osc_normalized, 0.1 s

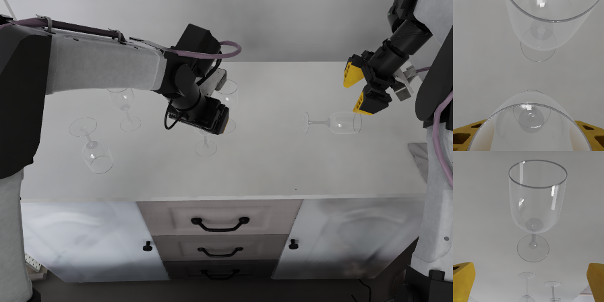R 477 -315 113, 2 37 -93, -100 2 -2, 83. L 413 30 103, 42 -20 -88, -43 -90 0, 57. Camera -80 -5 602, 63 -2 -78, -2 -100 1

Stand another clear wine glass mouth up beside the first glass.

[0.002, 0.000, -0.006, 0.006, -0.001, -0.003, -0.79, 0.003, 0.000, 0.004, -0.001, -0.003, 0.000, -0.10]
